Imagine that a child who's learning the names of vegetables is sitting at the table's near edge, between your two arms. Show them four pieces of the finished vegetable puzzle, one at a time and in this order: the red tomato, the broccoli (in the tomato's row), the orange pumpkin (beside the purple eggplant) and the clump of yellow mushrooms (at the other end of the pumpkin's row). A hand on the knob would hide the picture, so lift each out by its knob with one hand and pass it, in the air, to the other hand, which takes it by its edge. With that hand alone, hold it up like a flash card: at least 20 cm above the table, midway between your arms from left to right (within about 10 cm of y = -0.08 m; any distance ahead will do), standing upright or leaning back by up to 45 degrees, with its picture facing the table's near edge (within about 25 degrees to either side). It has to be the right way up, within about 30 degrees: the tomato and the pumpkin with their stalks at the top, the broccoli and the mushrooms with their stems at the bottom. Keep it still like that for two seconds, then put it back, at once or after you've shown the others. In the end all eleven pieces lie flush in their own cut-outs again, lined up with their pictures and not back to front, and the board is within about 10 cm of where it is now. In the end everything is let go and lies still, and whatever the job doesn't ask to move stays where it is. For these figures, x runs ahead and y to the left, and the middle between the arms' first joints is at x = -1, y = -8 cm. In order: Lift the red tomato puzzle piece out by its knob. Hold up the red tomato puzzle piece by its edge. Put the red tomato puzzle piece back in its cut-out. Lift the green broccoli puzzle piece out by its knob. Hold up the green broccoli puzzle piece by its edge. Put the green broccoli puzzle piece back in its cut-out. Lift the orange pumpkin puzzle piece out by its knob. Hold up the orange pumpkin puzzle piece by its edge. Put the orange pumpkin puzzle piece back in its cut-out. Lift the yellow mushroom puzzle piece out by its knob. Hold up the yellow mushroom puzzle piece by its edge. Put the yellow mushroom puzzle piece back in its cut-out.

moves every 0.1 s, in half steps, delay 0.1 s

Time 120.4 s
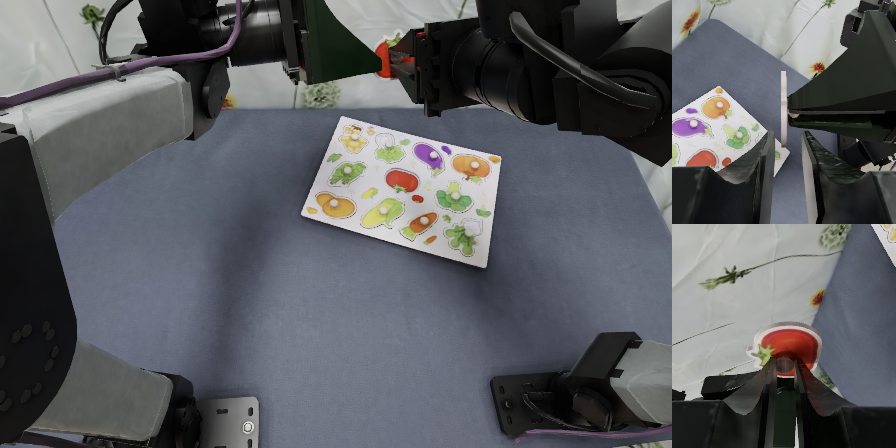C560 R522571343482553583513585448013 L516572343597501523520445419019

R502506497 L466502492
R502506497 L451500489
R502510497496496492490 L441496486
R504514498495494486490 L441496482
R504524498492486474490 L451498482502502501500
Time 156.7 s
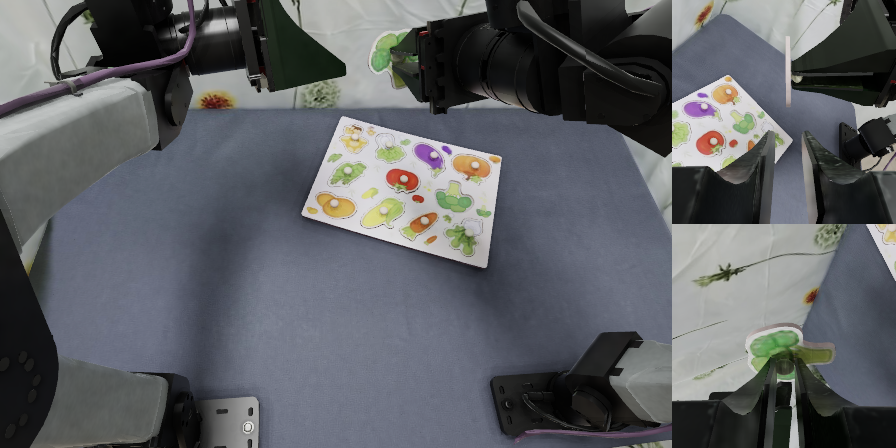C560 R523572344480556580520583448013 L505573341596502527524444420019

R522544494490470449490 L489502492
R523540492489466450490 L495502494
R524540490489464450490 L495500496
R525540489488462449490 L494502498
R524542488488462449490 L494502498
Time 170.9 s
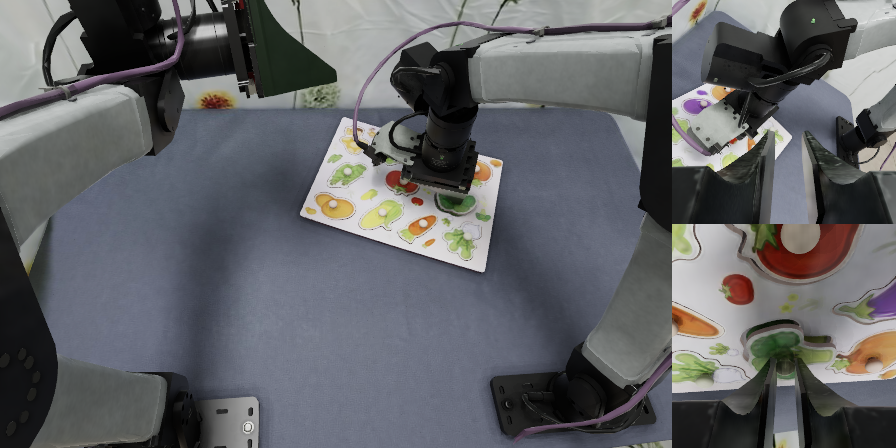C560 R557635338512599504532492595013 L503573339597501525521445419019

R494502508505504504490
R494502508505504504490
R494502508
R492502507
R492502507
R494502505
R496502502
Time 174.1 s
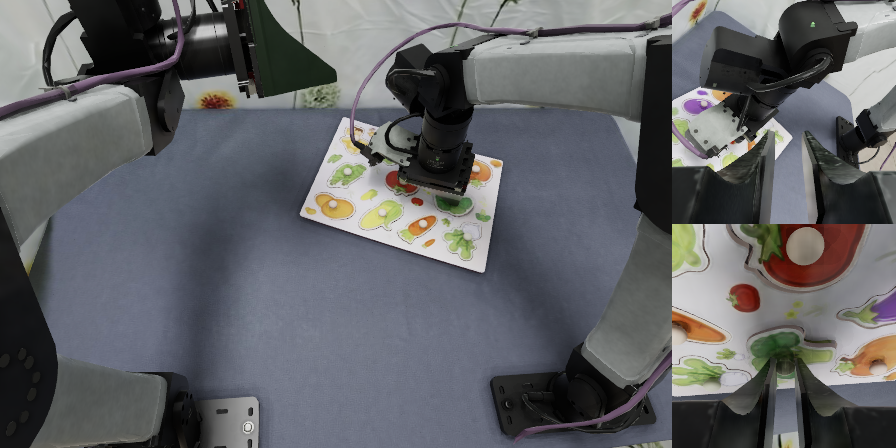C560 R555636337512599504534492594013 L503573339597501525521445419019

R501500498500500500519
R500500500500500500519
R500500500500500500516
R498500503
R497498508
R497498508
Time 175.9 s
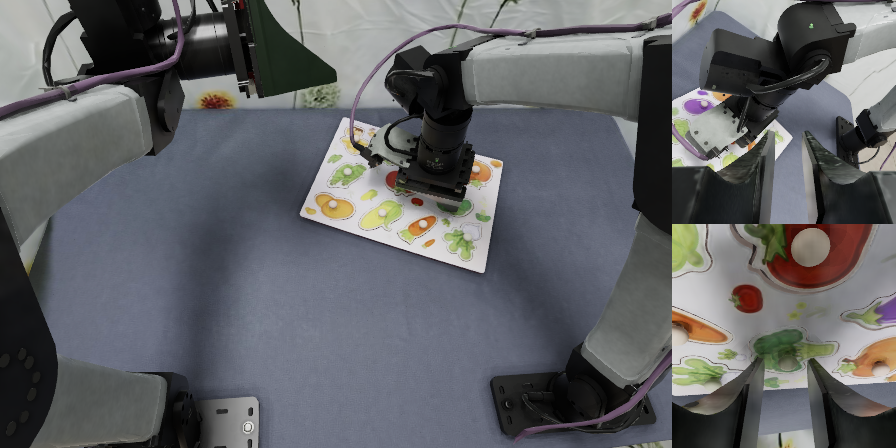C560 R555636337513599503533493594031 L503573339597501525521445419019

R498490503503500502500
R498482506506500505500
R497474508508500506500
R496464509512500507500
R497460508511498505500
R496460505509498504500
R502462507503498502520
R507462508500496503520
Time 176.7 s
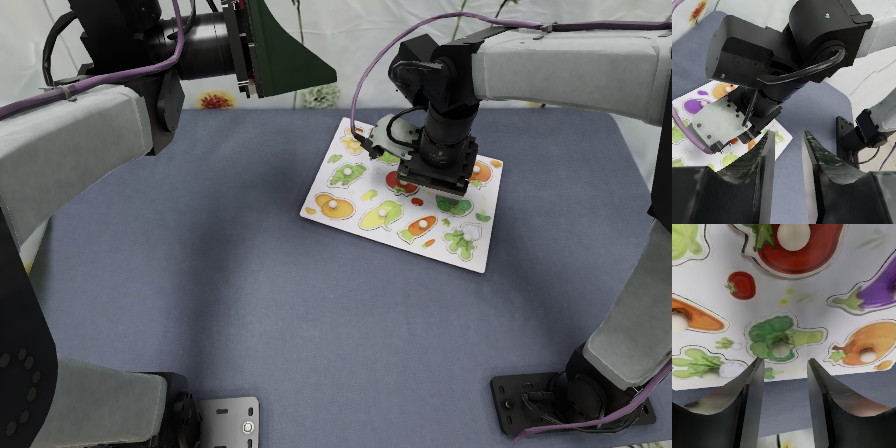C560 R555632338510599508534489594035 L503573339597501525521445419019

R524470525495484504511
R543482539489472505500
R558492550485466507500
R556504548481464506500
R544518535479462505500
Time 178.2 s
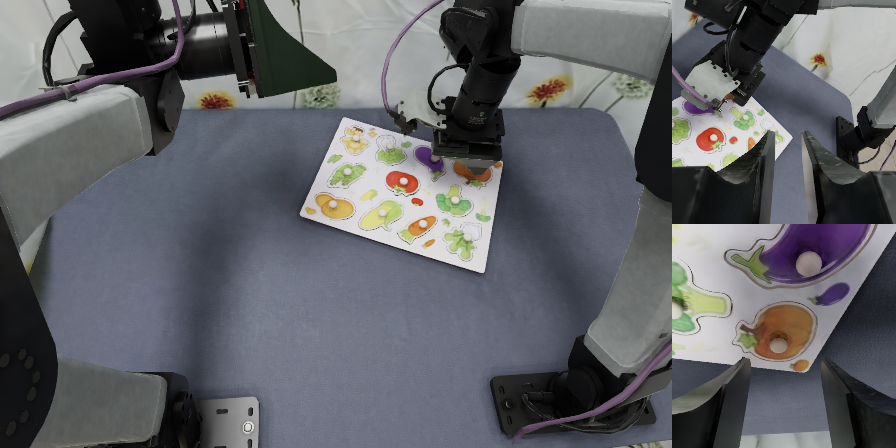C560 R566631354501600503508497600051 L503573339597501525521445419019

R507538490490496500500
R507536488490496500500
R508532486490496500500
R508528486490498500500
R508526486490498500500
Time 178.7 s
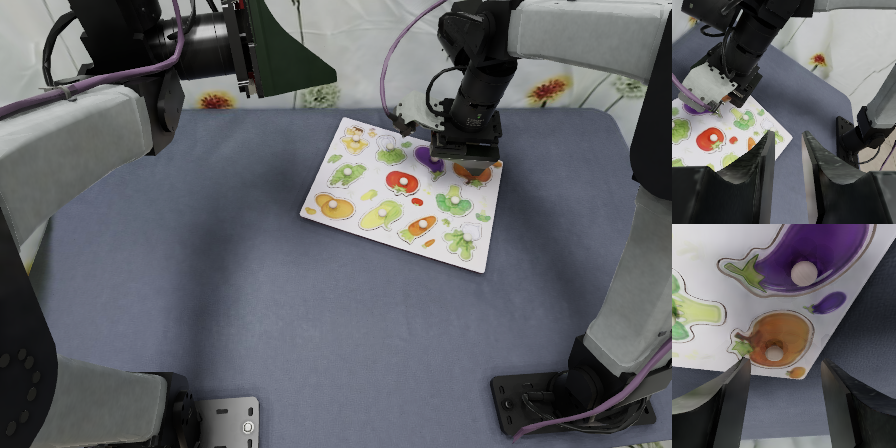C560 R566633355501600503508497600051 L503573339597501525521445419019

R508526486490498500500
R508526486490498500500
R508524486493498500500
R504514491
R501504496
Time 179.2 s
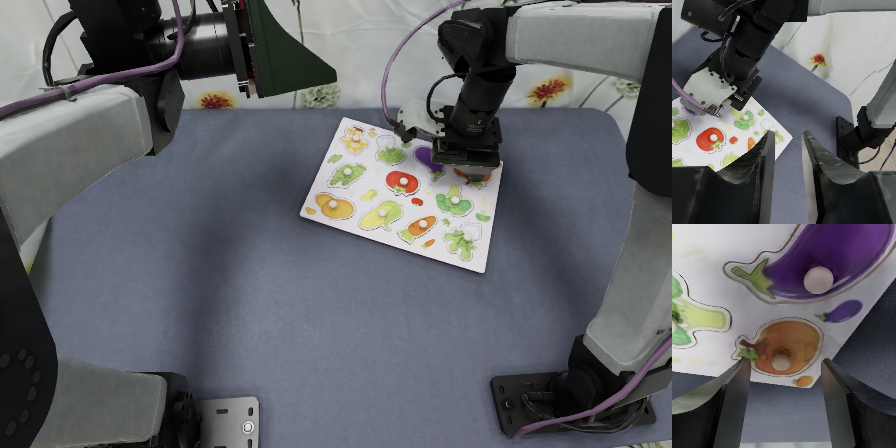C560 R567636353501600499507501600051 L503573339597501525521445419019

hold
hold
hold
hold
R503500500
R503502500498500499500
hold
R502502501
R502502501
R503502500
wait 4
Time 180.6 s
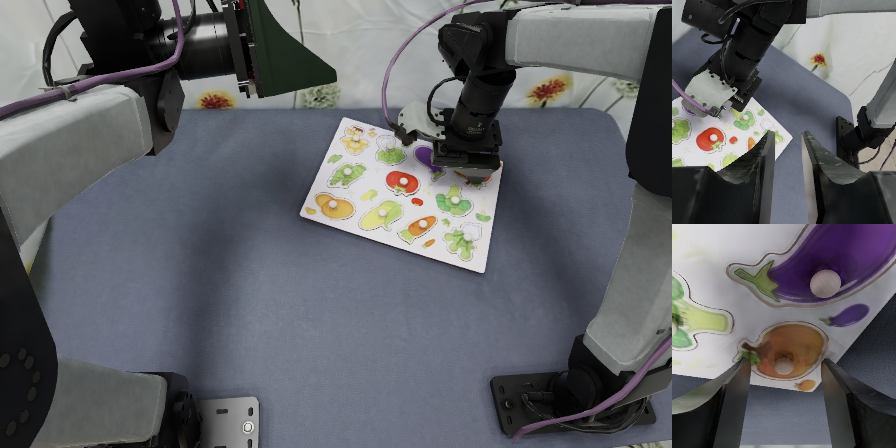C560 R567636353501600499507501600051 L503573339597501525521445419019

hold
hold
hold
R502498501500500500460
R502498501500500500460
R502498501500500500466
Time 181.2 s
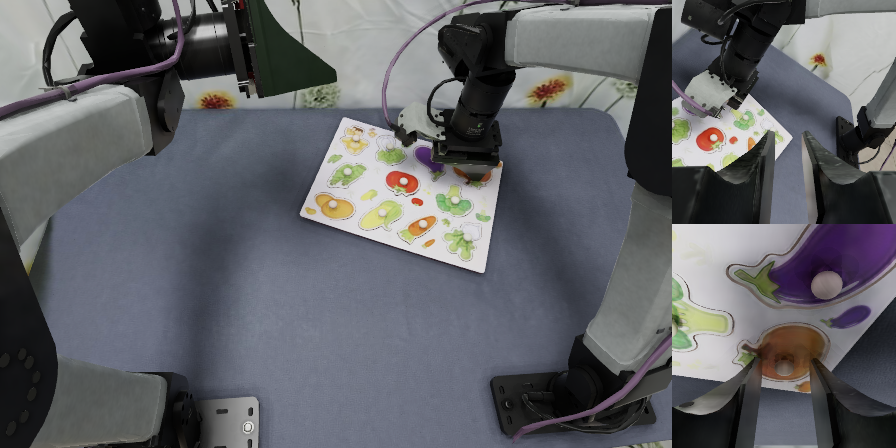C560 R567637353501600499507501600024 L503573339597501525521445419019

R499498502500500500487
R499498502500500500488
R499498502500500500488
R499498502500500500488
R498490503502500501490
R498482506504500501490
R497474508508500503490
R496466509510500503490
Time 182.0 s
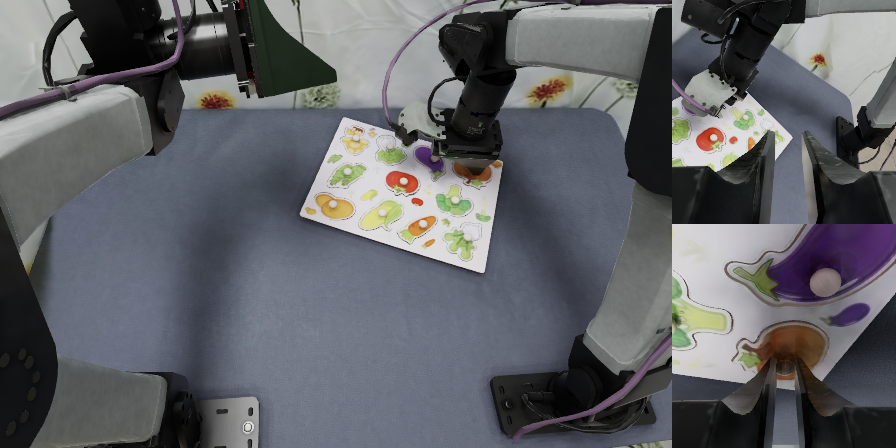C560 R567637353501600499507501600013 L503573339597501525521445419019

R496460509510500503490
R496452509510500503490
R496442509510502503490
R494436508512504504490
R488434503516518505490
R484434498520530507490
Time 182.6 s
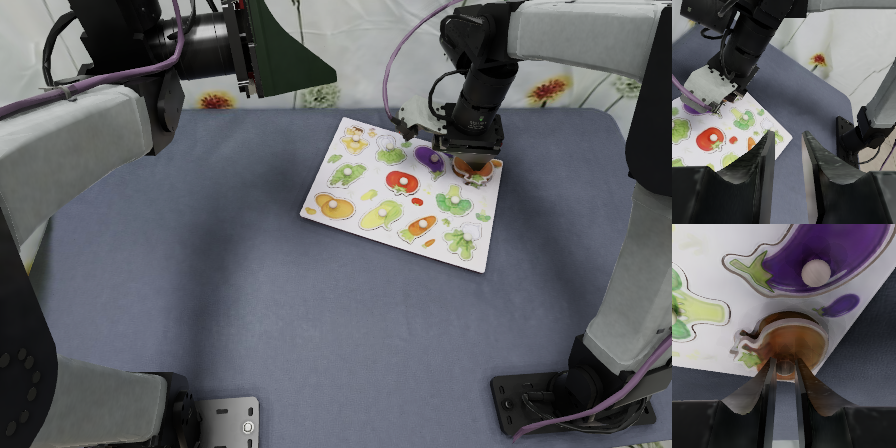C560 R567634354501600499507500600013 L503573339597501525521445419019

R475430494523542509490
R470430493525550510490
R464432491525554513490
R461436492525556513490
R461438492525556516490
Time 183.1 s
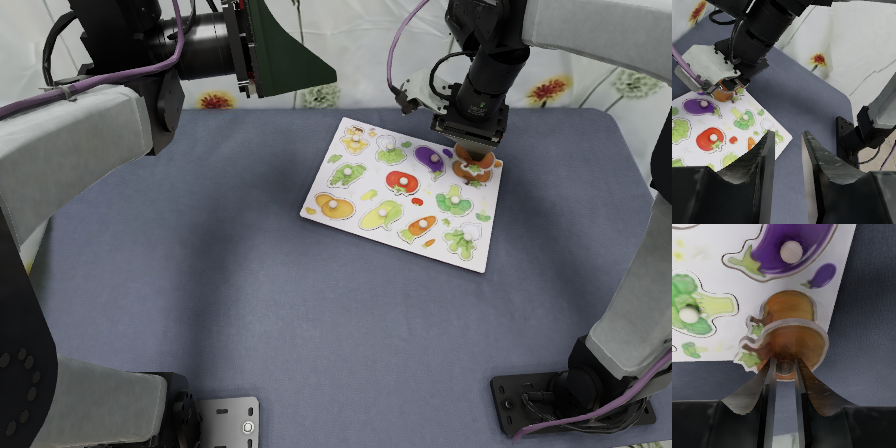C560 R564626353498600508531493595013 L503573339597501525521445419019

R460440493527558517490
R461440496529558518490
R462440495529558518490
R462442497527558520490
R464442499527558520490
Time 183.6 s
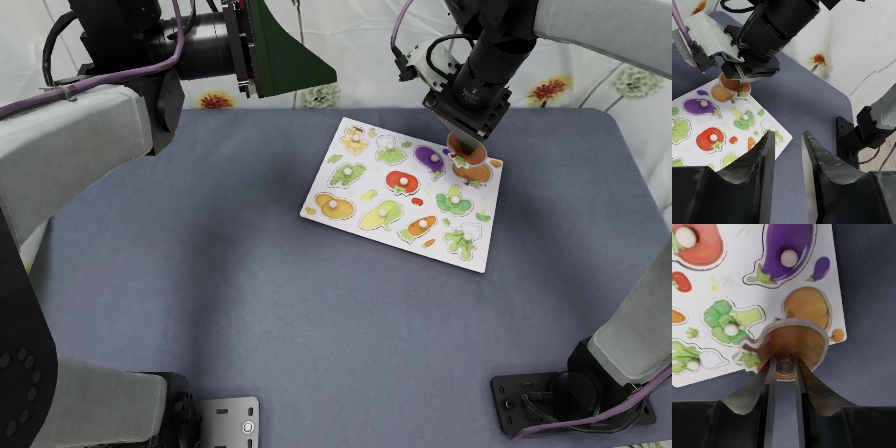C560 R557618350494598518560489579013 L503573339597501525521445419019

R466442500528558523490
R466442500528556523490
R466440500528556526490
R463440500530556527490
R462440502529556528490
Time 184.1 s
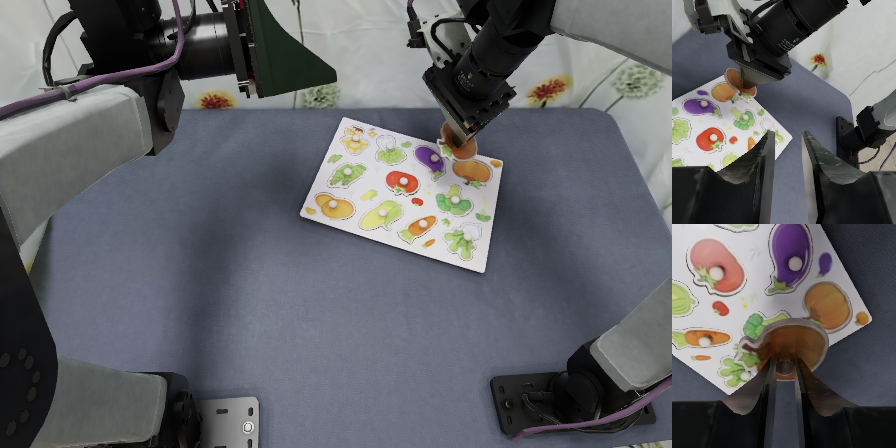C560 R551611348492595529583490555013 L503573339597501525521445419019

R463438503529556528490
R464438506529556531490
R464438506528556533490
R464438506530554534490
R461436506530554537490
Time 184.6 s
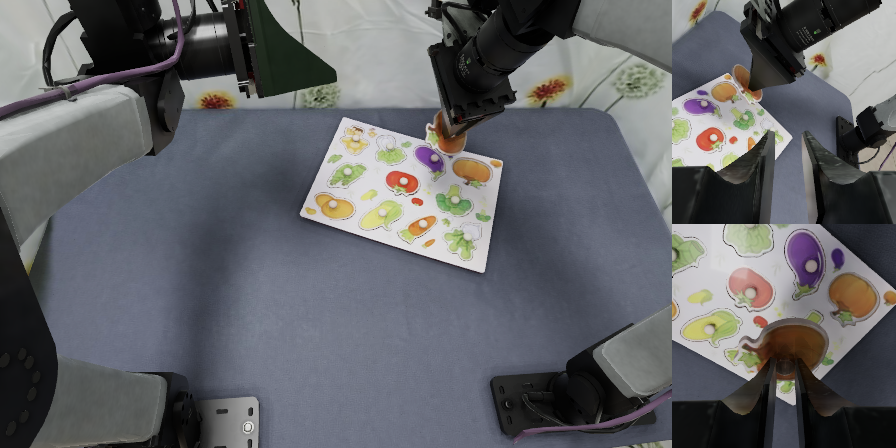C560 R545604346490591540596499526013 L503573339597501525521445419019

R462436505529554538490
R463432507529554538490
R463432510529552541490
R463432510529552541490
R464432509530550544490
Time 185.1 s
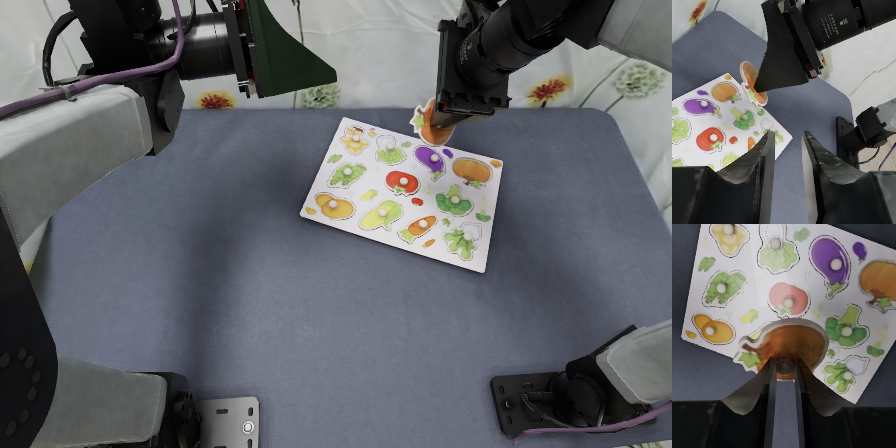C560 R539597344487586550599515498013 L503573339597501525521445419019

R463430507529550546490
R464428509530550547490
R463426510529550548490
R465424511528548550490
R465424511530548551490
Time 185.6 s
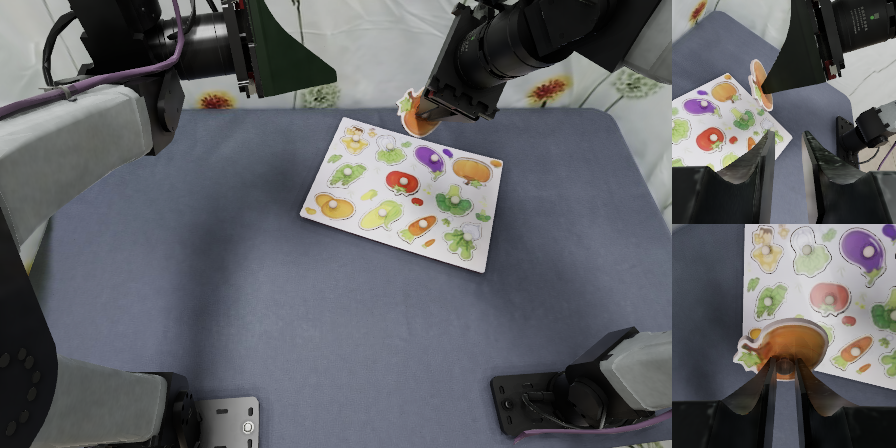C560 R533590343485579559590536475013 L503573339597501525521445419019

R466422510528548553490
R464422509530546554490
R466420510529544556490 L506500502
R470422510528542553490 L510500503
R478426514526534546490 L512500504
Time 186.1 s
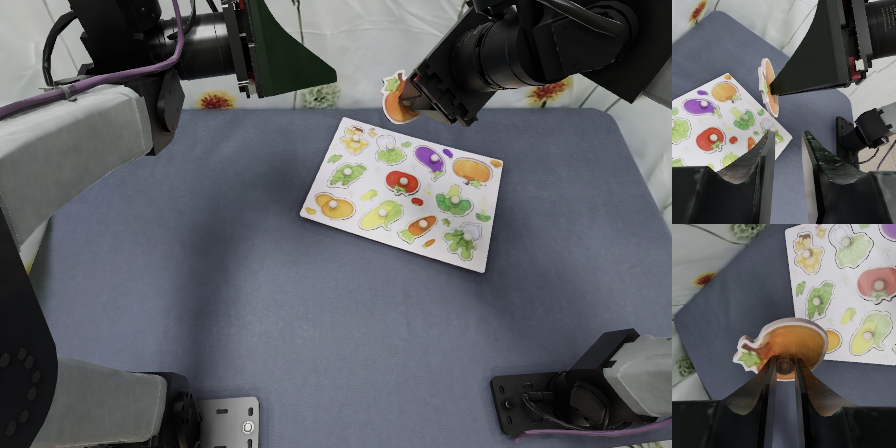C560 R526584341483571568571556459013 L503573339597501525521445419019

R482432514525530540490 L517500507
R486438512525526538490 L523500509
R486440509524524535490 L527498510
R487440508522522534490 L527494510
R490440510524520532490 L522492511
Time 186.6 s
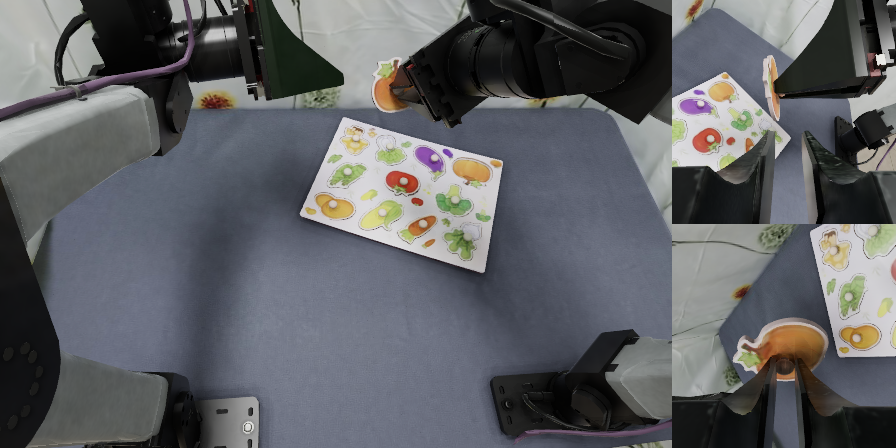C560 R523580342483566573556567452013 L506575339597502524521444420019

R491442509522518531490 L521490513
R491442509522516531490 L522490514
R491444509522514528490 L518488513
R494446508521510523490 L513486512
R495450506520508520490 L509486511
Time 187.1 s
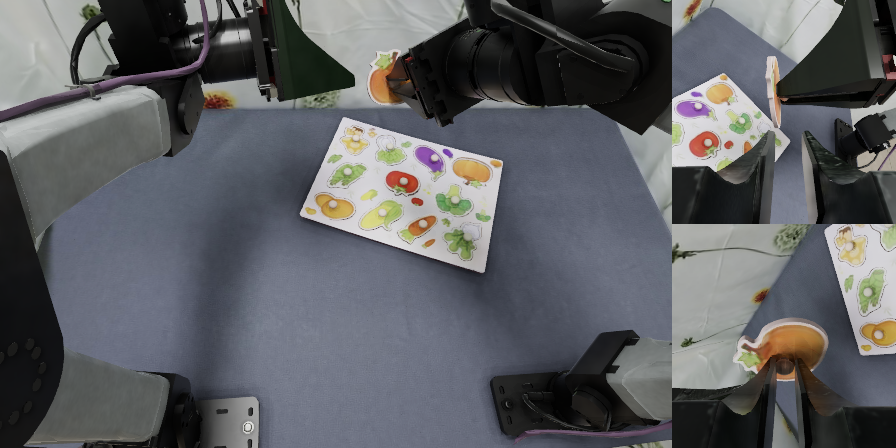C560 R522578342482563575547573450013 L508575340597502524521443420019

R495450506520508517490 L509486509
R496452505520508517490 L509486509
R496452505520506517490 L509486509
R498456506518506513490 L507488508
R496466509515504511490 L505496504
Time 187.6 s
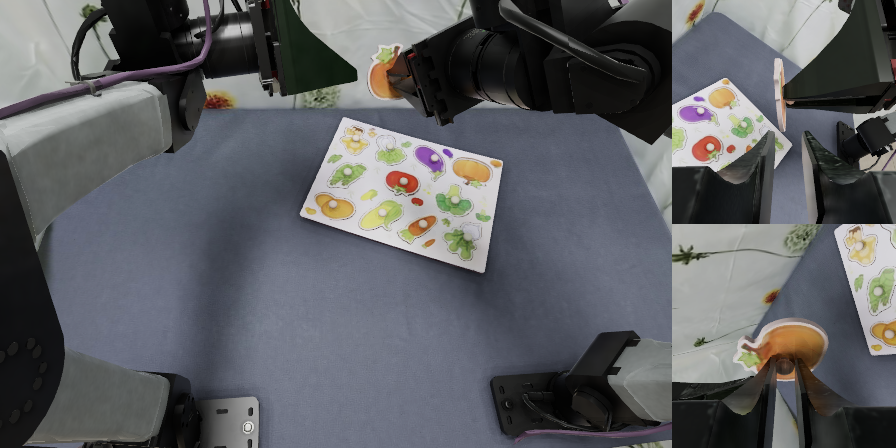C560 R522575342482559578543577452013 L509574341597501525521445419019

R494482508508502506490
R495494506
hold
hold
R498504499
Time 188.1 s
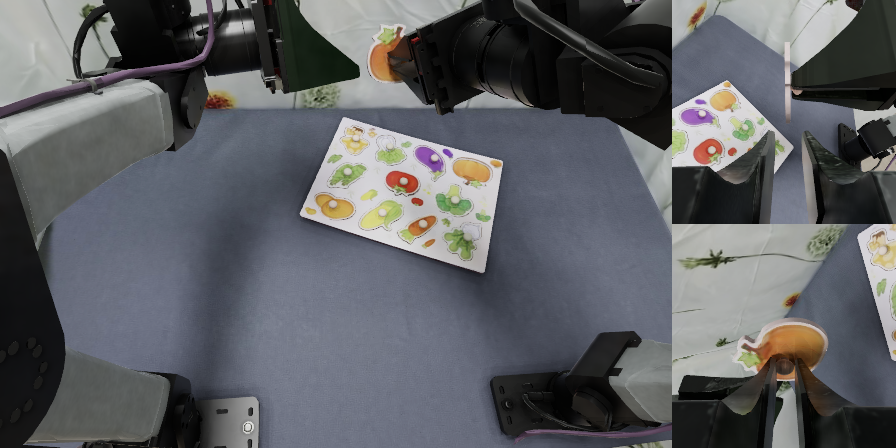C560 R522572343481554582539581456013 L510574341597501525522445419019

R498504499
R498504499
R500504500
R500506500
R498506499
R500504500
R500504500
R500504500 L503498502
R500504500 L509494504
R498504499 L514494508499500502500
R500504500 L516492509
R498504499 L515494511
R498504499 L513498509
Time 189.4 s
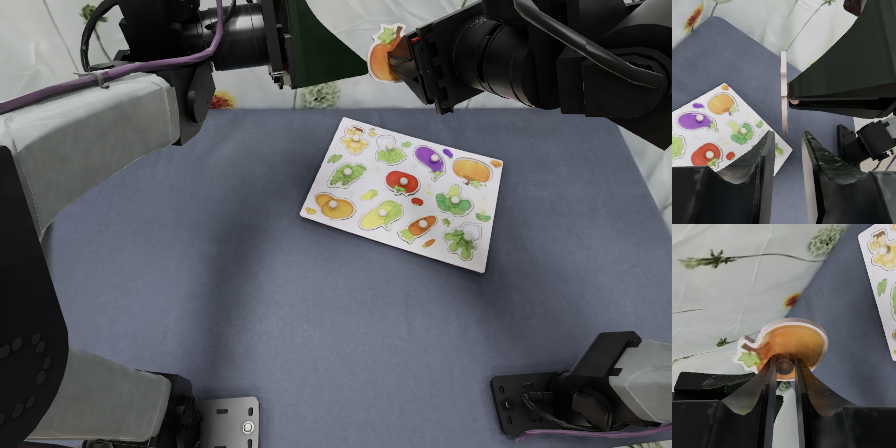C560 R522572343481554582539581456013 L512573342597501524521445419019

L516500509
L511500508
L508500506
L502498507
L499498504
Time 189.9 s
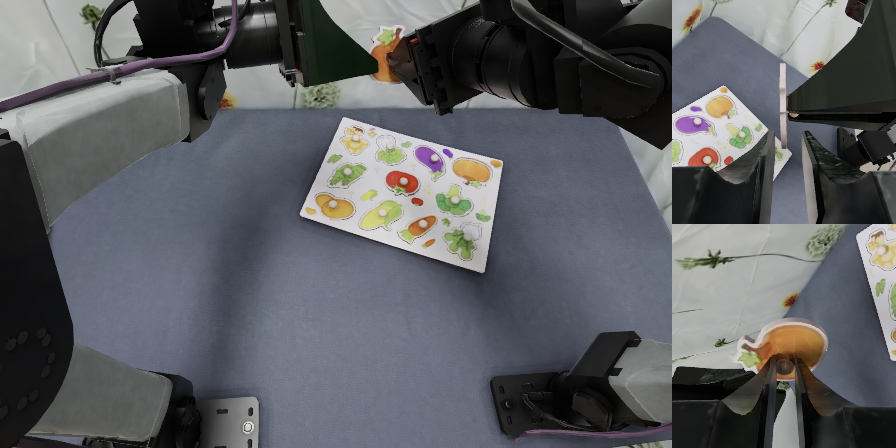C560 R522572343481555582539580455013 L515573342597502524521444420019

L499498504
hold
hold
hold
hold
hold
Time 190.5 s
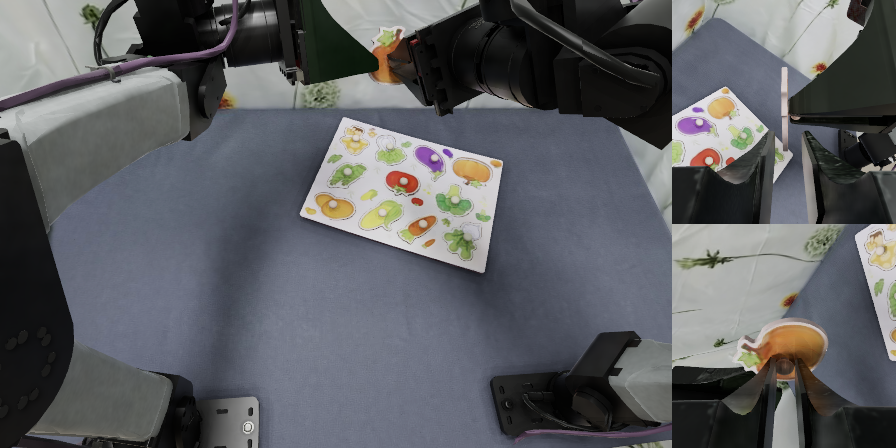C560 R522572343481555581539580455013 L515572343597502525522445420019

L500500500500500500494
L500500500500500500494
L500500500500500500490
L500500500500500500492
L500500500500500500494
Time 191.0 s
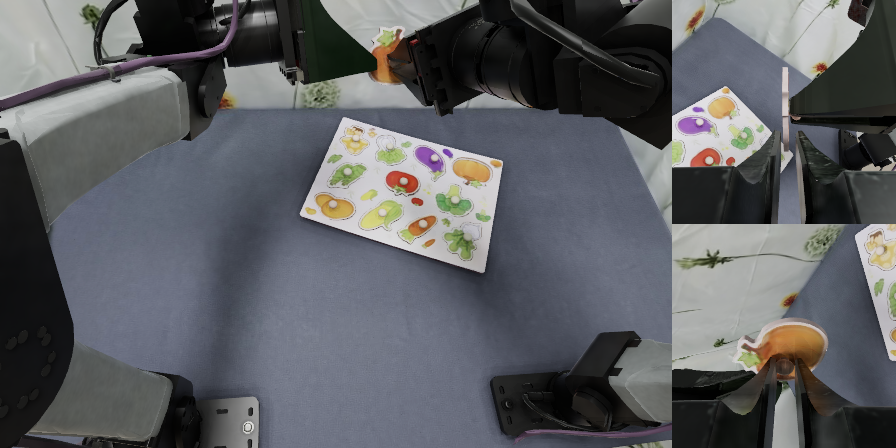C560 R522572343481555581539580455013 L515573343597502525522445420007

hold
hold
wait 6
R500498500502500501519
R500498500502500501519
R500498500500500500516
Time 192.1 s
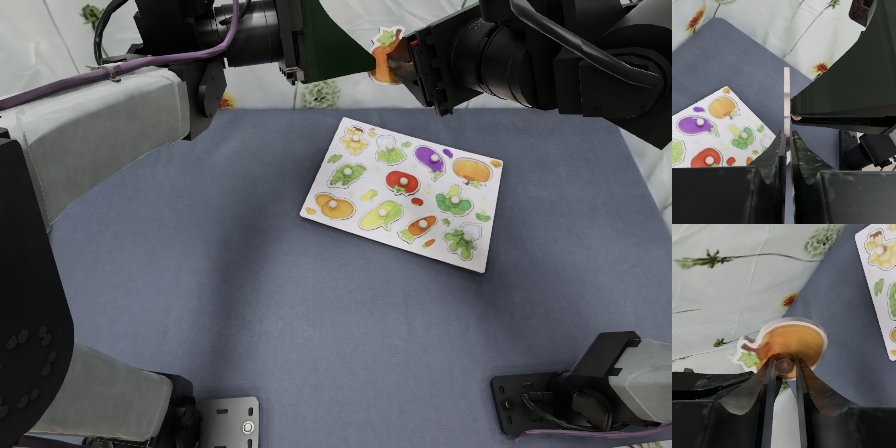C560 R522572343481555581539580455022 L515573343597502525522445420003

hold
hold
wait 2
R503494492502500501517
R505488486502500501517
R508480471500500500510
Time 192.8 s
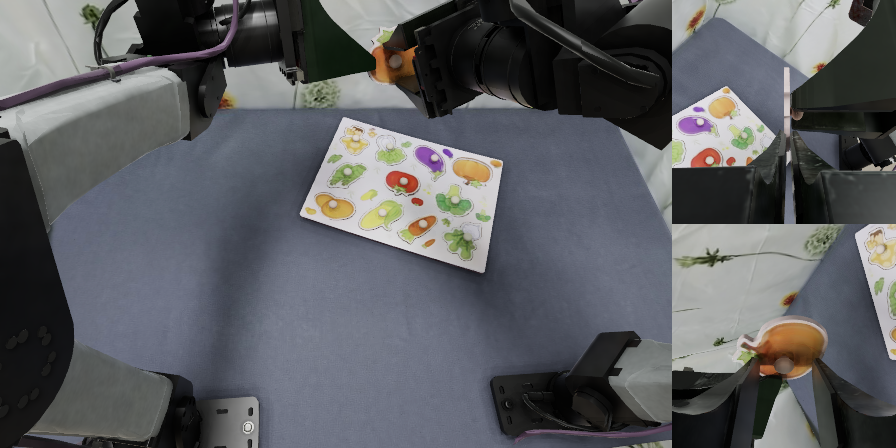C560 R521572343481555581539580455043 L515573343597502525522445420003

R515470459
R535466469
R556466484505506504500
R573476501503506502500
R577490509
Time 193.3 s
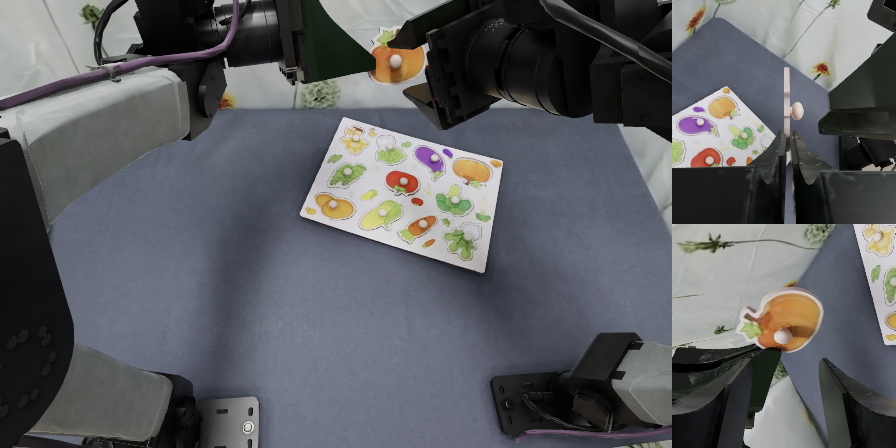C560 R524568338479555581539581456048 L515573343597502525522445420003

R569506508
R553518499498496493500
R542520496498494493500
R534518495496496495500
R530514497
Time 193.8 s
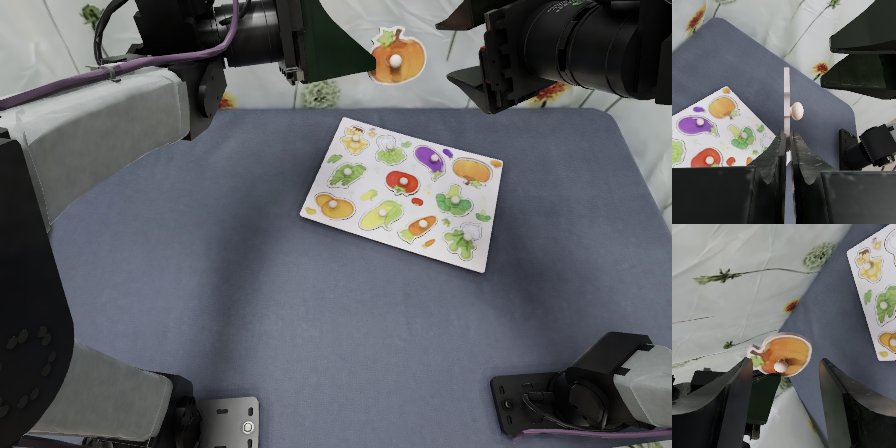C560 R535566341480554582537581455048 L515573343597502525522445420003

R528512496
R529512494
R529512494
R529514494
R524516495
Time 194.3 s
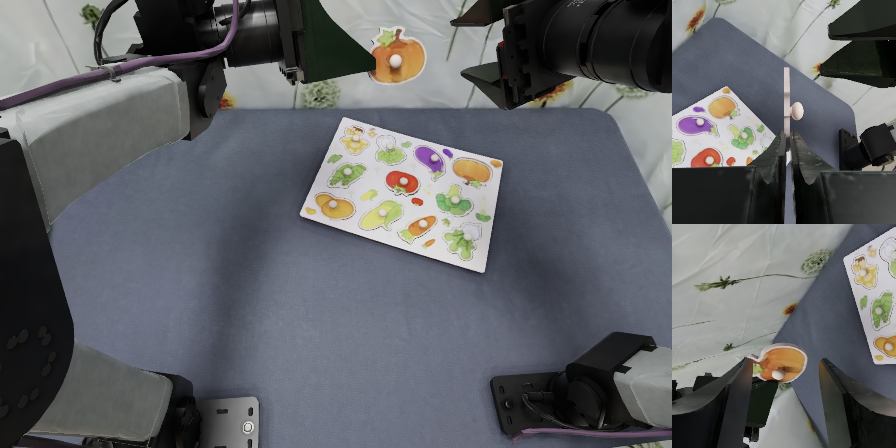C560 R539566342480554582537581455048 L515573343597502525522445420003

R518516493
R511514491
R511512491
R513512492
R512508494
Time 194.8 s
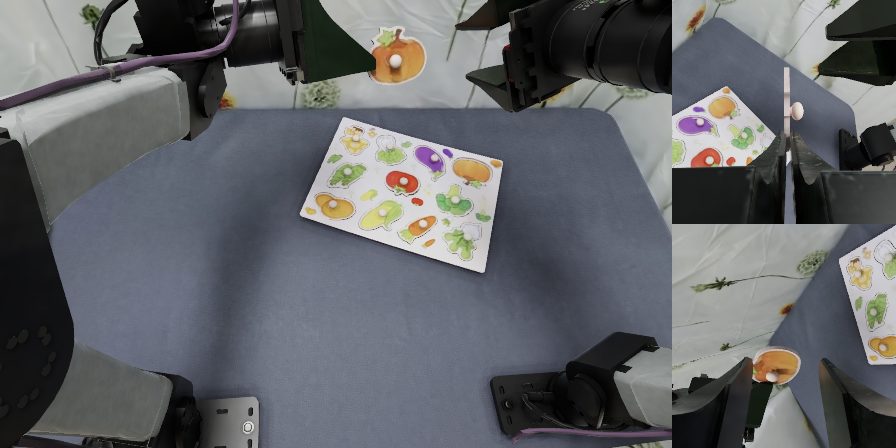C560 R540567342480555581538581455048 L515573343597502525522445420003

R507504498
R503504500
hold
hold
hold
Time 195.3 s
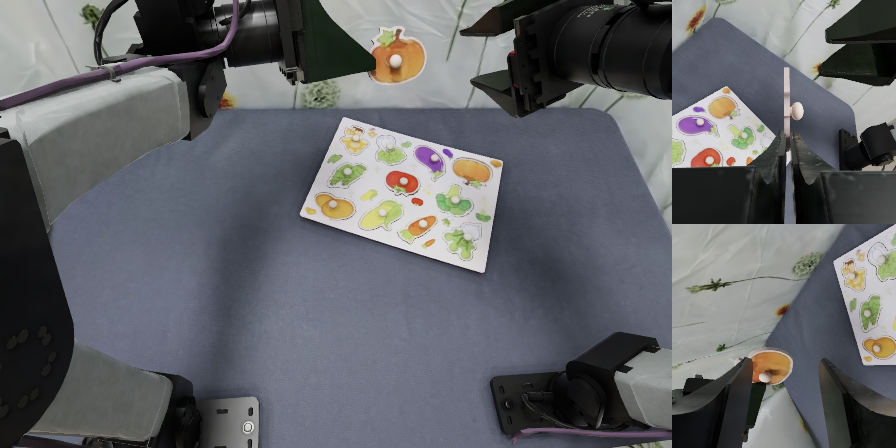C560 R541568341480555581539580455048 L515573343597502525522445420003

hold
hold
hold
hold
hold
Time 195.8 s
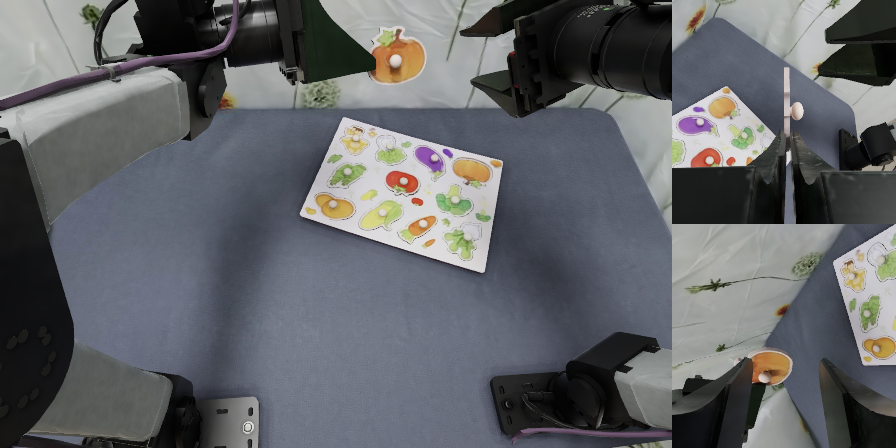C560 R541568341480555581539580455048 L515573343597502525522445420003

hold
hold
hold
hold
hold
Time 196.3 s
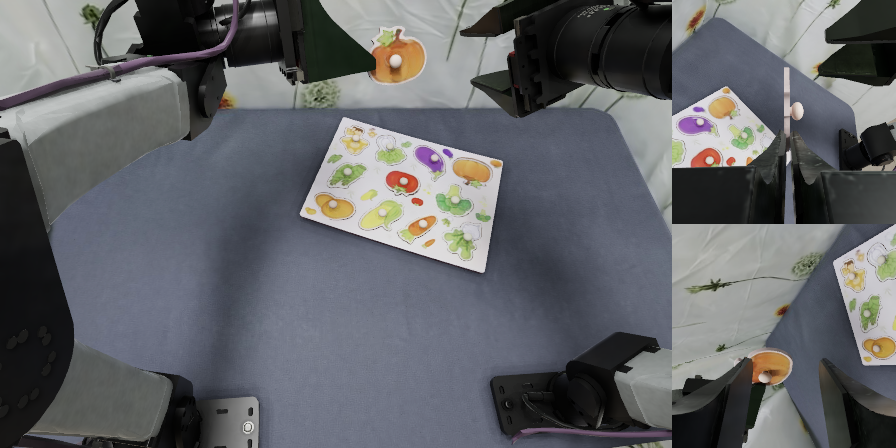C560 R541568341480555581539580455048 L515573343597502525522445420003

hold
hold
R481498496
R460500493
R435500490
R426500493
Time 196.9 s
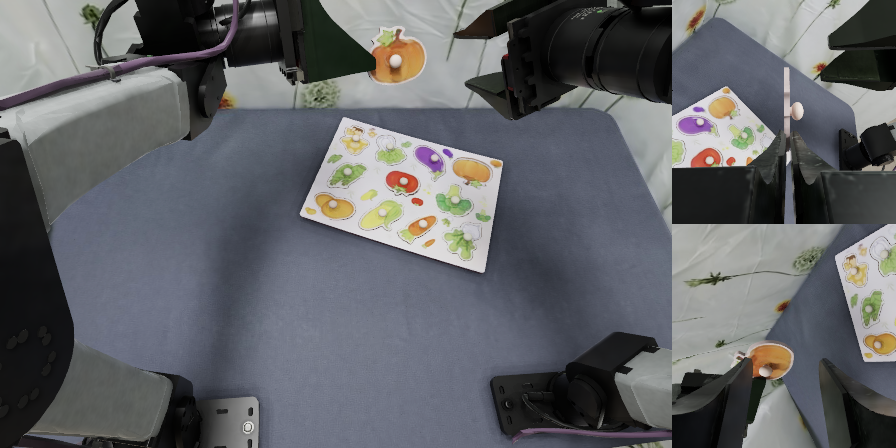C560 R538568339478555580540580456048 L515573343597502525522445420003

R432498502502508501500
R454486509505512504500
R465480517508514503500
R471480523508512503500
R468482526506510505500
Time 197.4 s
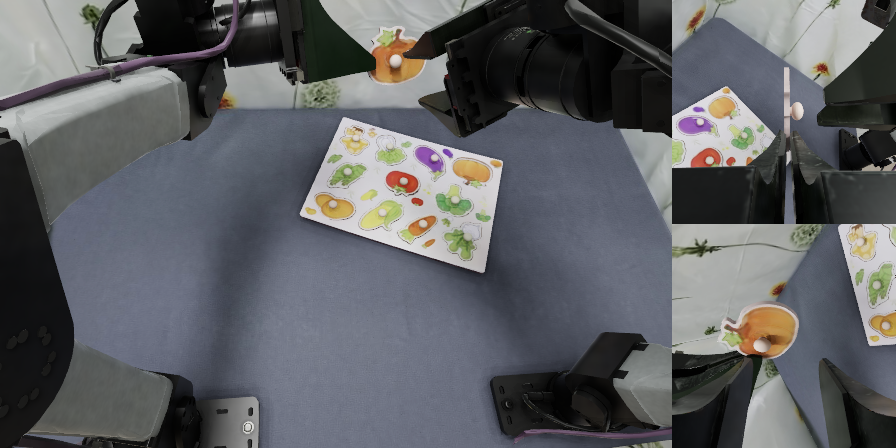C560 R526572337478558579542579454048 L515573343597502525522445420003

R474482523506508505500
R478480524508508506500
R481478526510506507500
R483478530510506507500
R484482533509506504500
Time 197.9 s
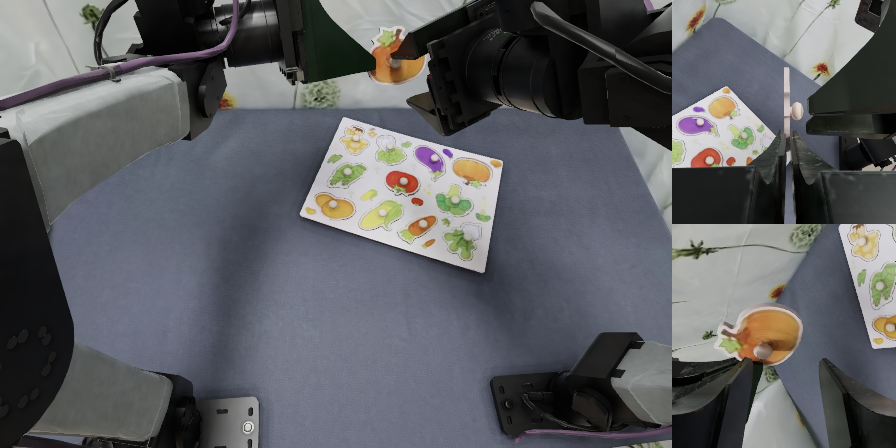C560 R524573339479558579541578453048 L515573343597502525522445420003

R484484528508506503500
R486484527508504503500
R488482526508504506500
R490478525508506506500
R491482523506504505500
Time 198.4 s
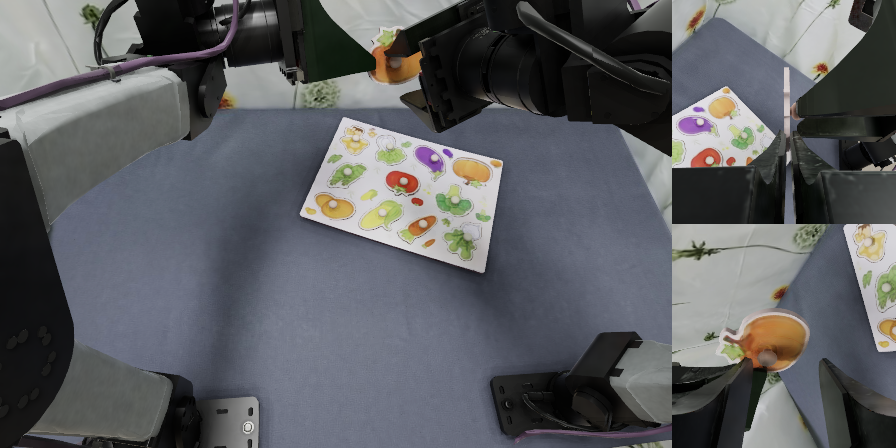C560 R523574340479557579541579454048 L515573343597502525522445420003

R490484520508504503500
R491482519508504503500
R491482519508504503500
R493484517506504502500
R494486515506504502500
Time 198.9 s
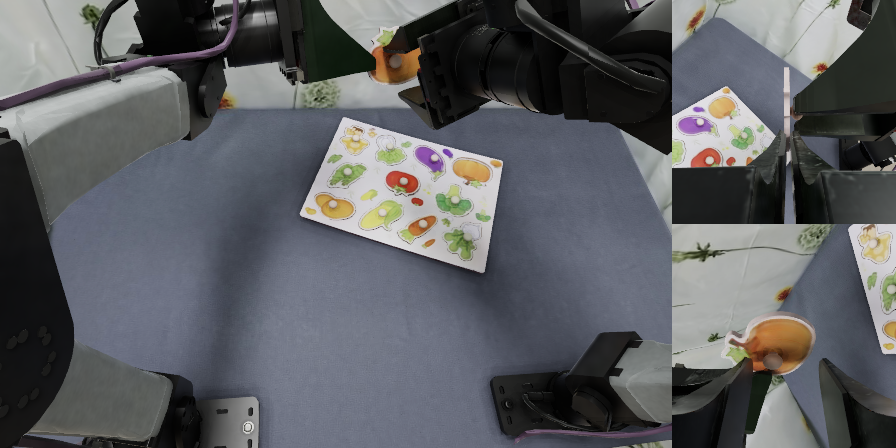C560 R522574341479557580540579454048 L515573343597502525522445420003

R496484512505504504500
R498486506
R499492504
R500498500
hold
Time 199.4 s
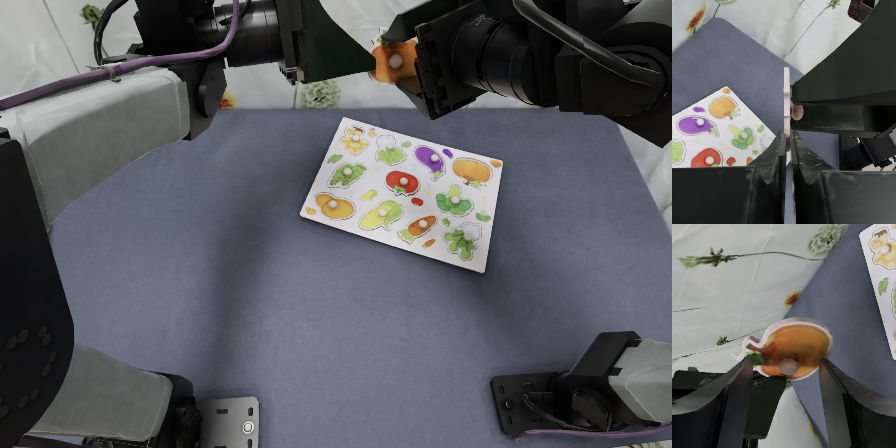C560 R521572343480554582539581456048 L515573343597502525522445420003

hold
hold
hold
hold
hold
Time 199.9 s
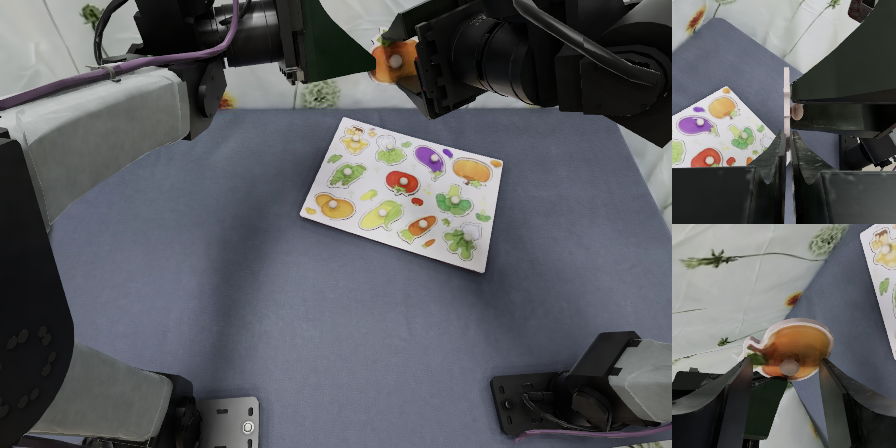C560 R521571343480554582538581456048 L515573343597502525522445420003

hold
R500502500498500499460
R500504500498500499460
R500502500498500499470
R498498499500498500488
R498498499500498500488
